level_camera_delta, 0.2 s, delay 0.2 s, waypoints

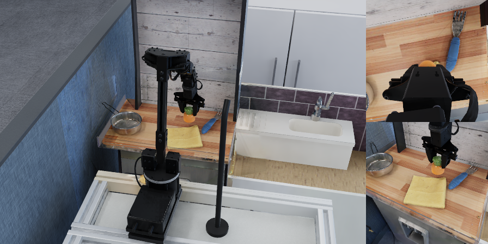R 21 825 1213, 5 99 13, 92 1 -39, 31. Camera 895, 0 58 81, 100 0 0

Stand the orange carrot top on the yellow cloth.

R488500459501500500469
